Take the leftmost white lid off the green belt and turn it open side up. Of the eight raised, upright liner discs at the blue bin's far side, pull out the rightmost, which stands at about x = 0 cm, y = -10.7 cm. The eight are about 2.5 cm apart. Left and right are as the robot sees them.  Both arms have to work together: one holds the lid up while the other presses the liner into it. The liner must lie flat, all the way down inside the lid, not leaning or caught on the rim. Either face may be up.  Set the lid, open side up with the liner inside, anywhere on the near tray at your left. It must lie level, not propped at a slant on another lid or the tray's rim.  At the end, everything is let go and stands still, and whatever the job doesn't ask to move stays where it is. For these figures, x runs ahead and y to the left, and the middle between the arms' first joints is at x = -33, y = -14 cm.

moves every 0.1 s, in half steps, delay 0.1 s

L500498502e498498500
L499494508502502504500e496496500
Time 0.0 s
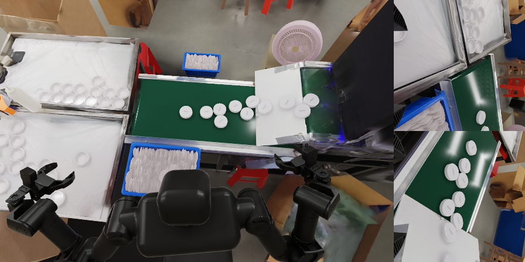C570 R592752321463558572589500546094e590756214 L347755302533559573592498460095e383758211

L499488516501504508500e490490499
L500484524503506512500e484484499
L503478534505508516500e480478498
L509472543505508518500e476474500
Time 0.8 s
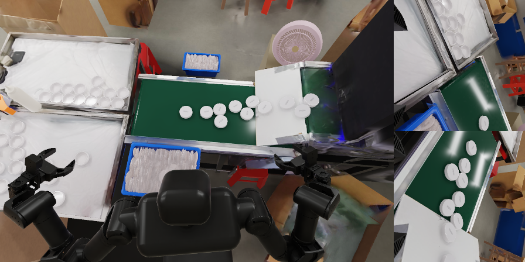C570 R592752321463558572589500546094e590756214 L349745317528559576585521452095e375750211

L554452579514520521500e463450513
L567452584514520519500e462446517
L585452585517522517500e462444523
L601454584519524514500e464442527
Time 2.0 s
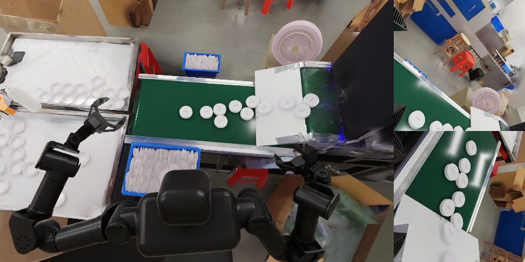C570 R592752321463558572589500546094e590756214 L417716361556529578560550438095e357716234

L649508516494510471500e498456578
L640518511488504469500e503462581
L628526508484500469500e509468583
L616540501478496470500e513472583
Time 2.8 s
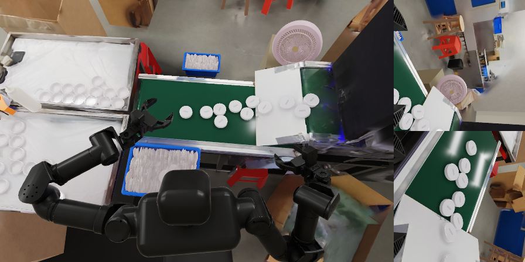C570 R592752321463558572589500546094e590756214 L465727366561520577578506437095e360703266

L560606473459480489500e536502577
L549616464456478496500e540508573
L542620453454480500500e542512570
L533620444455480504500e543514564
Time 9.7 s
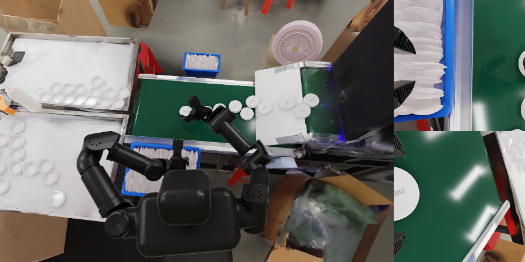C570 R474807400436562546558500581094e561757304 L473798320504591542600500491032e393711306

R496508500 L502506500502500500491
R496508500 L502510500e515482509
R496508500 L500510504e517476509
R496508500 L497506508
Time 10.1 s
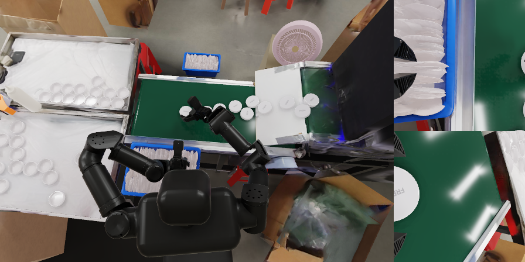C570 R473808400436562546558500581094e560757305 L474800320504591542600500491017e395710307

R496508500 L499506508
R496508500 L501508508
R494508500 L502508506e512488505
R496504500 L502506504e512482505
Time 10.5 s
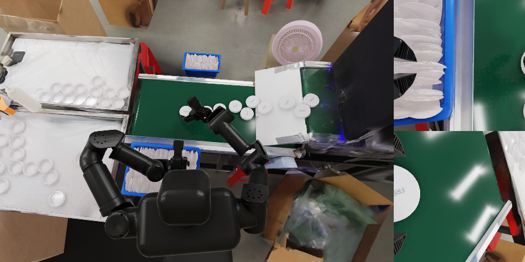C570 R473810401436562546558500581094e560757305 L474802321504591542600500491017e397709308

R496504498e504494504 L500502506
R496504500 L499504508
R500506502 L502504506
R498504500 L502504506
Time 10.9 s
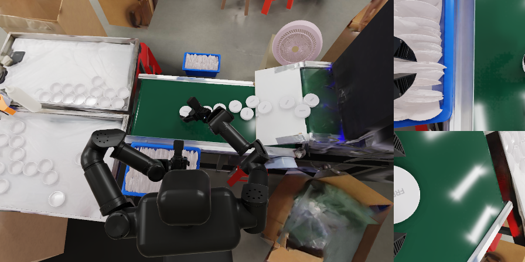C570 R473810401436562545558500581094e560757305 L473803321503591542600500491017e398708309

R496504500 L502506504e508488505
R496504500 L502506504e510488505
R498504498 L500502506
R496502498 L500502506
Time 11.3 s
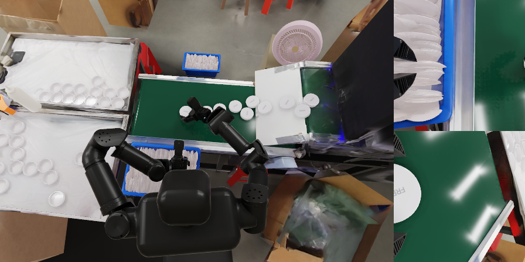C570 R473811401436562546558500581094e560757305 L474804322503591542600500491017e400707310

R496504498 L500502506
R496504500 L502502504
R496506498 L502502504
R496504498
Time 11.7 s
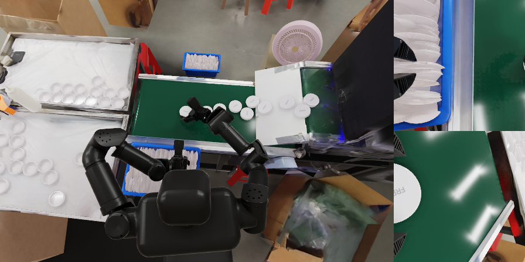C570 R473812401436562546558500581094e559757305 L474805322503591542600501491017e400707310

R496502498 L502504502
R496504498 L502504502
R496506498e504494506 L500506502e506492502
R496506498e504492506 L500504504e508490503
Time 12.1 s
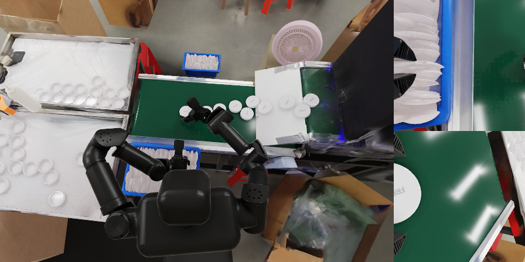C570 R472812401435561545558501581094e559757305 L474806323504591542600500491017e401707310

R502504502 L500502506
L500500506
hold
hold
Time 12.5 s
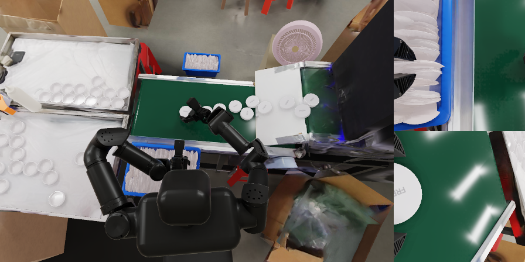C570 R472813401436562546558500581094e559756306 L474806323504591542600500491016e402706311

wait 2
R498498498500500500460 L498500500500500500484
R498498500500500500460 L498500500500500500484
R500500500500500500460 L500500500500500500490
R500504498500500498470
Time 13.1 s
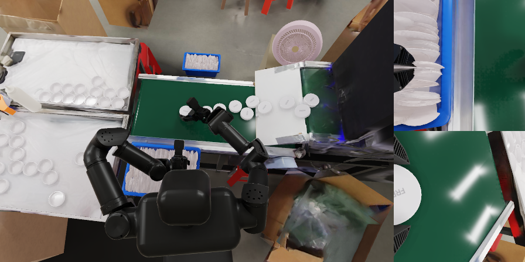C570 R472812401436561546558500582080e559756306 L474807323503591542600500491001e401706311

R500502498500500500470
R500502498500500500470
hold
L502484500
L500468500
L500452500
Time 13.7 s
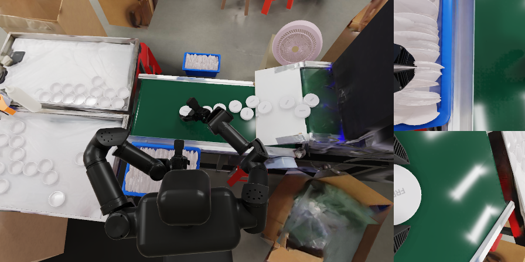C570 R472813401436562546558500582080e559756306 L473804323503591542600501491001e400704310

L502446500
L502440504500500496500
L501436508500498494500
L499434518501492484500
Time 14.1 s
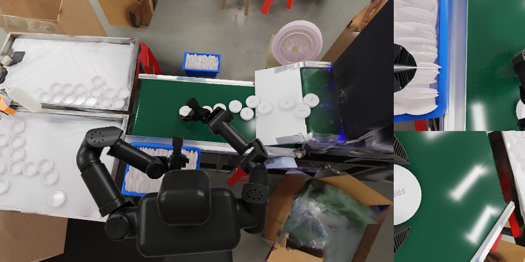C570 R472813401436561546558500582080e559756306 L473793323504591541600499493001e395699306

L498432526502486474500
L491432533502482470500
L491432535503482468500
L489432535501482466500
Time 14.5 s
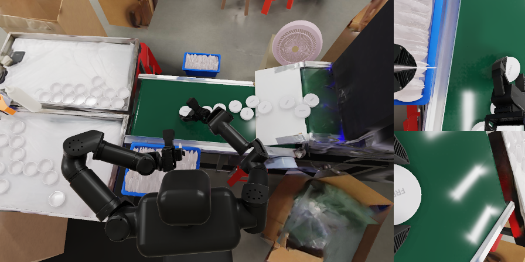C570 R472813401436561546558500582080e559756306 L471781330517589543598479504001e382696297

L491432535501482466500
L491430537503480466500
L491430537503480466500
L489430537501480466500
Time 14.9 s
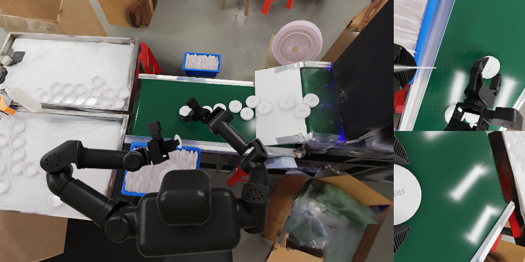C570 R472813401436561546558500582080e559756306 L469768337531583547588457518002e371697285

L487428539503482468500
L486422543503480468500
L486418545503480466500
L484414549503480466500e479522462
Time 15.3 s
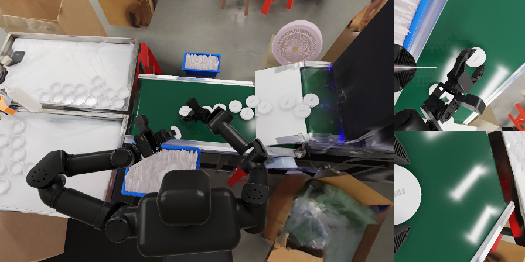C570 R472813401436561546558500582080e559756306 L467755343542576551575440528002e365699276

L482416547503480468500e482522468
L484420545501480466500
L484420547501480466500
L482418549503480466500
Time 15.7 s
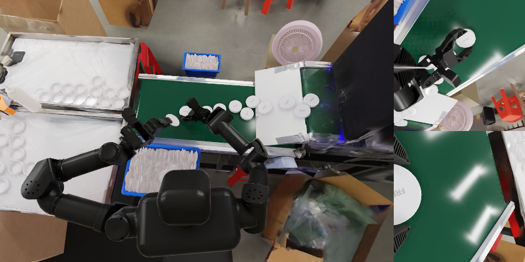C570 R472813401436561546558500582080e559756306 L463736354551563559551423538002e362705270

L482422545501480464500
L490454525500488478500
L497486508499496492500
hold
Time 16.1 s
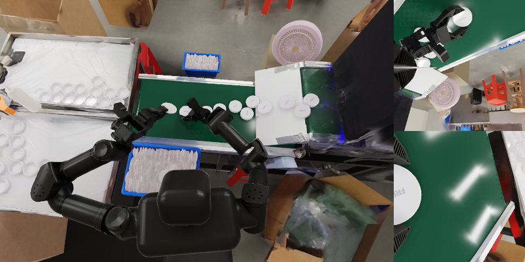C570 R472813401436561546558500582080e559756306 L461727360554554564536416541002e362715271

hold
hold
R500484500
R500468500
R496448502514490499490
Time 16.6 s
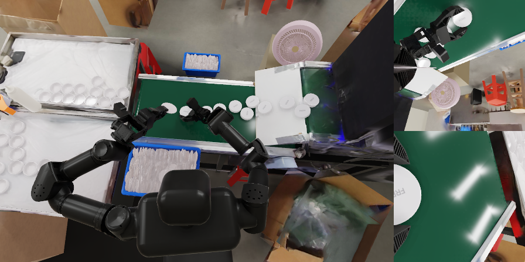C570 R473812400436563545558500581080e561756306 L461727360554555564536416541002e362716271

R490430503530480498490
R490438499536478497490
R488444495536478497490
R487450491536478497490
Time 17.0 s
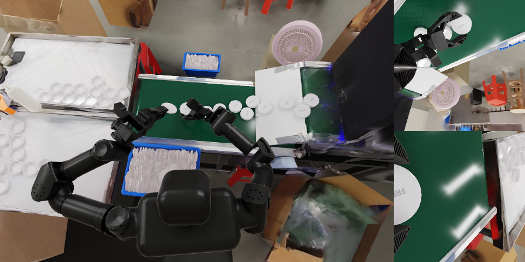C570 R473802401433555549548482586080e567754305 L461727360554555564536416541002e362716271

R489456489537478495490
R487460487537480495490
R489460487537482495490
R489462487537482495490
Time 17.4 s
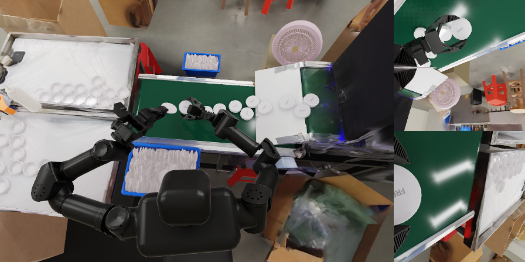C570 R472793399427543553534454582080e573753303 L461727360554555564536416541002e362716271

R489462489537482495490
R489464489537484493490
R489462489539486493490
R489460487539486493490
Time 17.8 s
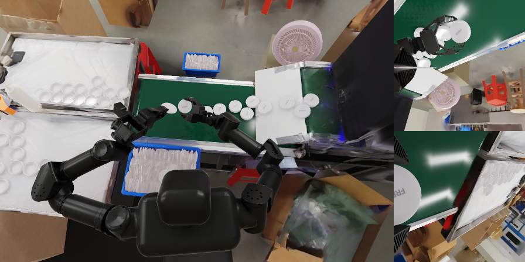C570 R471787397424533556522432570080e576752302 L461727360554555564536416541002e362716271

R489462487539488493490
R489460487539488493490
R487462485539488493490
R489462487539490493490
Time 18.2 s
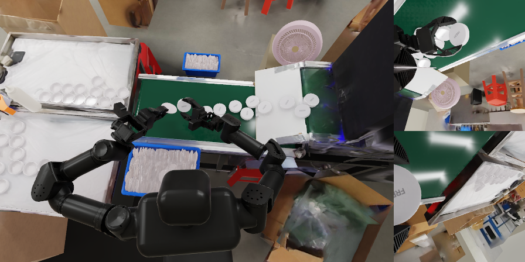C570 R470782395422523558514416553080e579751302 L461727360554555564536416541002e362716271

R487464485539492493490
R487462483539492493490
R487462483539492493490
R487462485539494493490
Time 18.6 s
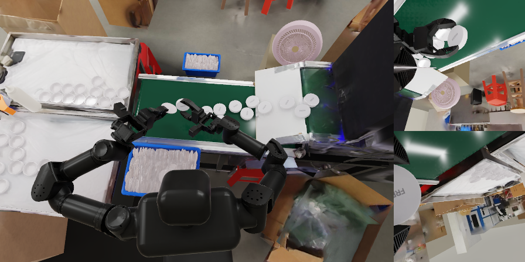C570 R469776392420510559505403524080e581750301 L461727360554555564536416541002e362716271

R487464483539496493490
R487466483541498491490
R489466483541498491490
R488464481539498493490
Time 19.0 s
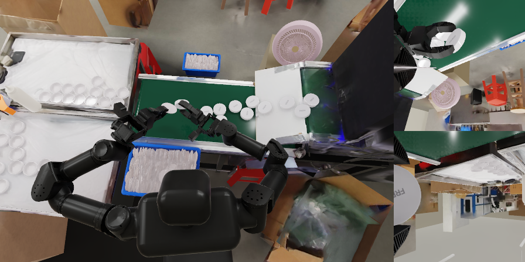C570 R468771390419500559499400499080e582749301 L461727360554555564536416541002e362716271

R489464483539500493490
R488466481539502493490
R488468481539502491490
R486470479537502491490
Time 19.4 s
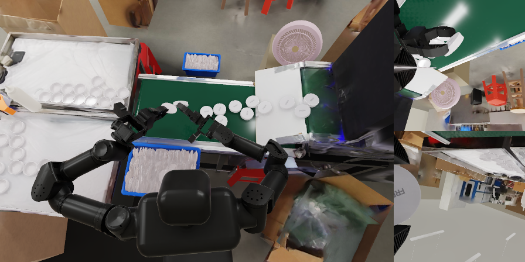C570 R467764386420487559491406467080e582750301 L461727360554555564536416541002e362716271

R486468479537504493490
R486468477539506493490
R486472477539506493490
R486470477537506493490
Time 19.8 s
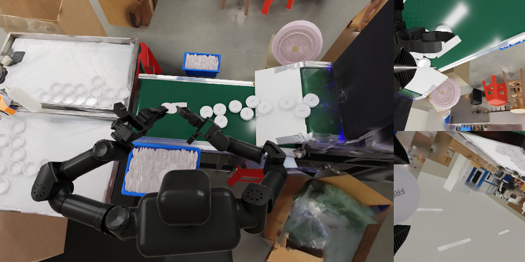C570 R465758382422475557483420442080e580751300 L461727360554555564536416541002e362716271

R488470481537508493490
R488472481537510493490
R488474481535512493490
R489476481535514495490
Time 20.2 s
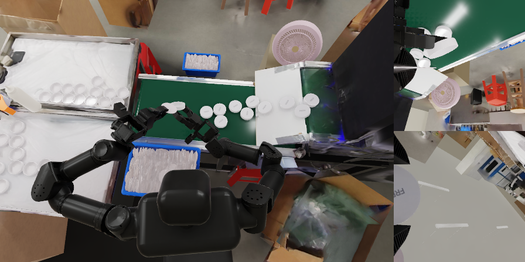C570 R464753378424464555474440424080e577754300 L461727360554555564536416541002e362716271

R489474481537514495490
R488476481535514493490
R489474483535516493490
R489472481535516495490
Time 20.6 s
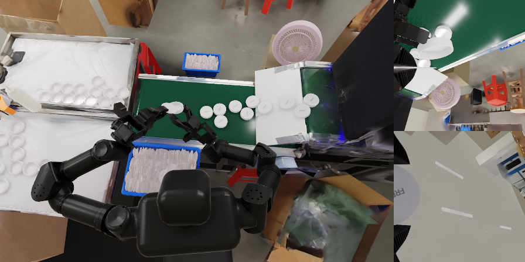C570 R463748375428455552464460416080e573756301 L461727360554555564536416541002e362716271

R489472483535518495490
R489474483535520495490
R489474483533520495490
R491472483532520497490
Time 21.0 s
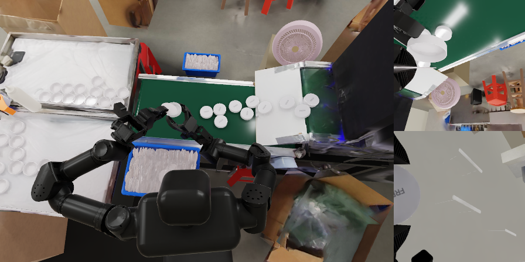C570 R461742369432444548450487415080e567758301 L461727360554555564536416541002e362716271

R493468485532522497490
R495480494518514497490
R500490504504504500490
R500496504
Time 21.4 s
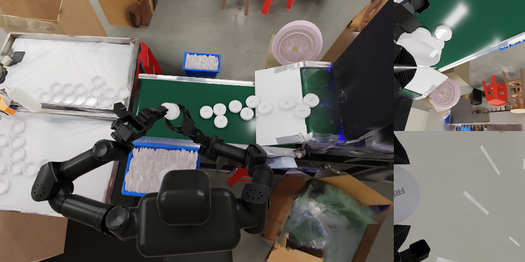C570 R460739367436439546442500419080e564759302 L461727360554555564536416541002e362716271

R498496504
R498496504
R498496502
R498494502
R498494502
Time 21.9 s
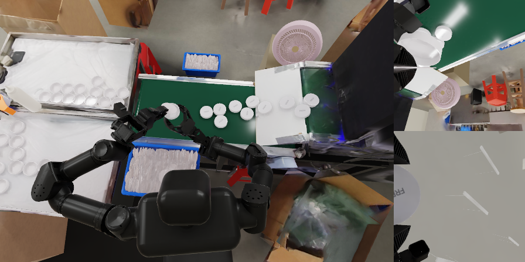C570 R460739367436438546442500419080e564759302 L461727360554555564536416541002e362716271

R498494502
R498494502
R498494502
R500494502
R500496502
R500496502
R500496502
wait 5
L500506502
L502512502
L504516502
L504514502e506530504
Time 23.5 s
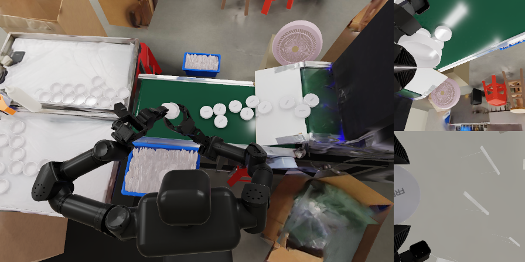C570 R460738367436438546442500419080e564759302 L461728360554555564536416541002e362716271

L502514502e507536507
L502512502
L500510502
L500508502
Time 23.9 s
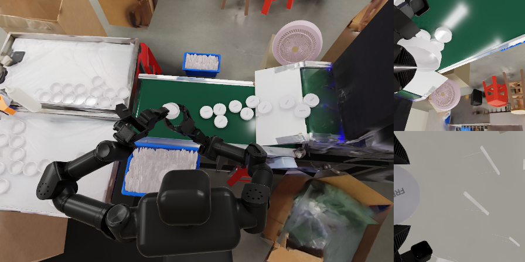C570 R460738367436438546442500419080e564759302 L462730360555555563536416542002e363721272

L502506502e508528503
L502506502e510532505
L502506502
L500506504
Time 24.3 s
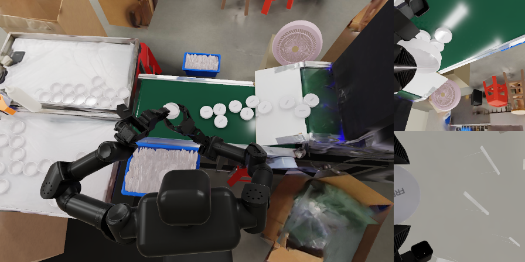C570 R460738367436438546442500419080e564759302 L462732360555555563536416541002e364725273

L502504506
L502504506e511528507
L502506504e511532507
L504508504
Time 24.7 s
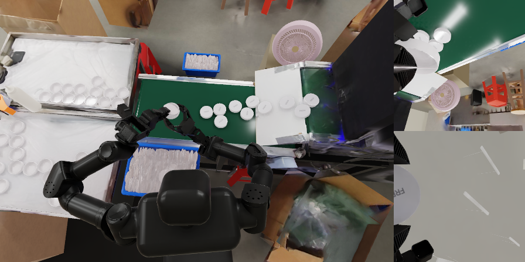C570 R460738367436438546442500419080e564759302 L463733361555555564536416541002e366728273

L502506506
L502506506
L502508504e510522505
L502506502e512526503
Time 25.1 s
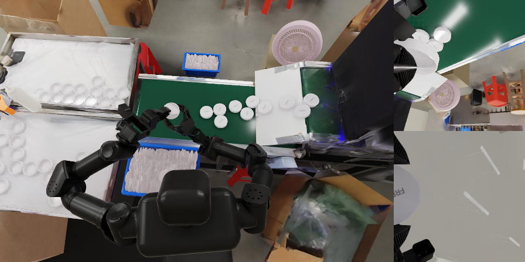C570 R460738367436438546442500419080e564759302 L463733362554555564536416541002e367731274

hold
hold
hold
hold
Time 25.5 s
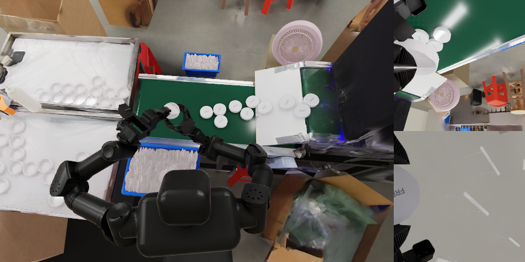C570 R460739368436439546442500419080e564759302 L463734362554554564535416541002e368733274

L500500500500500500514
L498498500500500500509
L493488491500500500507
L485478485
L481470482e495506486
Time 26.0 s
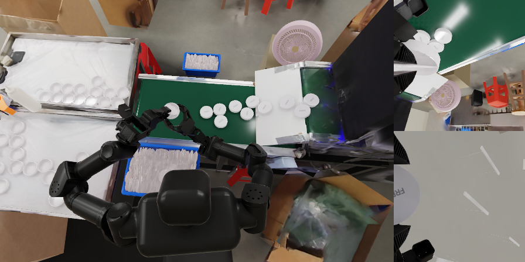C570 R460739367436439546442500419080e564759302 L462732360555555563536416542009e367733273

L479470482504502502500e497512486
L491482489509510511500
L496494500512518519500
L499500508514522523500
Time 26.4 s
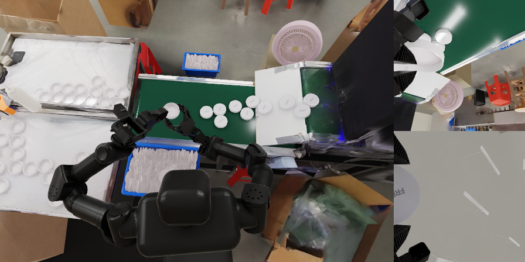C570 R460738367436438546442500419080e564759302 L461729358555555562543417536009e367733272

L497504510516522525500
L499506510516524525500e507498515
L501506510516524525500e511500519
L503502512516524525500
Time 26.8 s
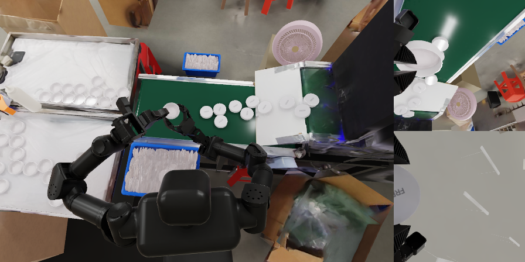C570 R460738367436438546442500419080e564759302 L461731359556559558564425516009e367731274

L503502510516524525500
L503502510516524525500
L503502510518524526500
L503502510518524526500
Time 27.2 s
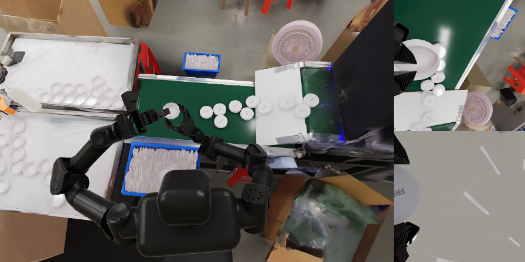C570 R460738367436438546442500419080e564759302 L462733360554564555578438494009e369729279

L503502508516524525500
L505502508516526525500
L503502510516526525500
L505502510516524525500
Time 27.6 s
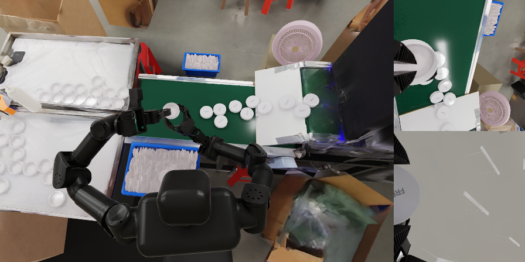C570 R460738367436438546442500419080e564759302 L463734361552567553585453475009e372727284

L505502510516524525500
L505502508516526525500
L505502508516526525500
L505502508516524525500
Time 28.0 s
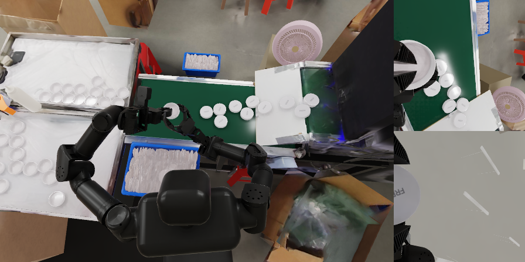C570 R460738367436438546442500419080e564759302 L464736362549571551585473455009e376723291

L505500508516522523500
L504498506511516515500
L504498504507512511500
L504502504507510511500
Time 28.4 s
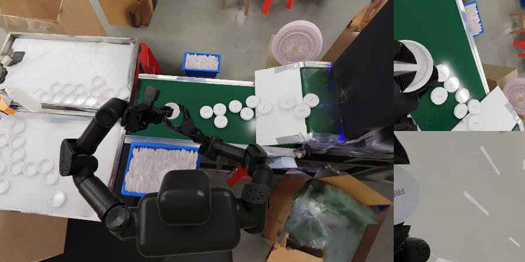C570 R460738367436438546442500419080e564759302 L465737363546573551581490442009e380720295

L506502504507512511500e502478506
L504502504507510511500e500474504
L498498506505504506500
L502500502
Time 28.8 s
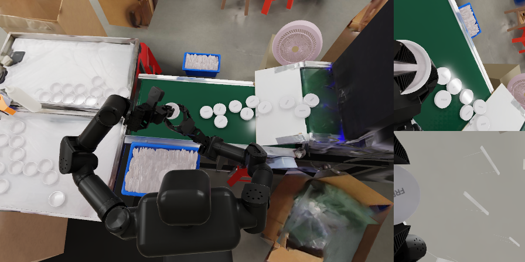C570 R460738367436438546442500419080e564759302 L465738364544574551577498436009e381717297

L504502502
L504504502
L504504502500502500500e494484498
L504502504e492480495
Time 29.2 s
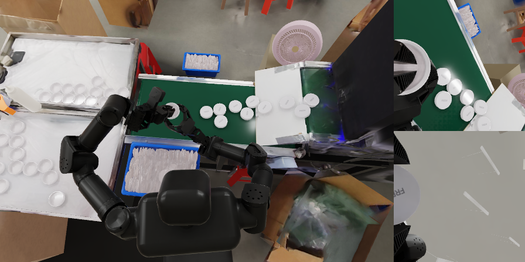C570 R460738368436438546442500419080e564759302 L466739365544574551577498436009e381717297

L502504502
L502506502502500502500
L500506502
L500506502
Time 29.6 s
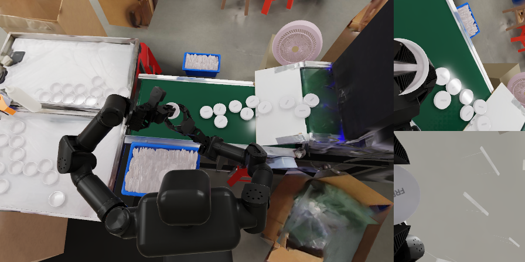C570 R460739368436439546441500419080e564759302 L467739366544574551576500435010e380715296

L500504500e498490498
L500504500e498490498
L498504500
hold
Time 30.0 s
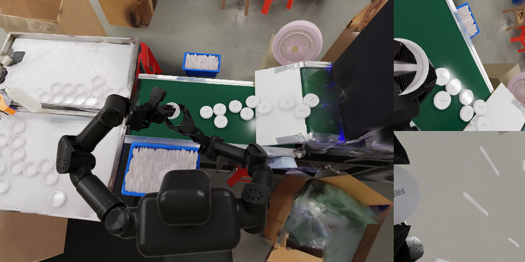C570 R460739368436439546441500419080e564759302 L467739366544574551576500435010e380714296

hold
hold
hold
L502478504500500502540
L505450508500500502540
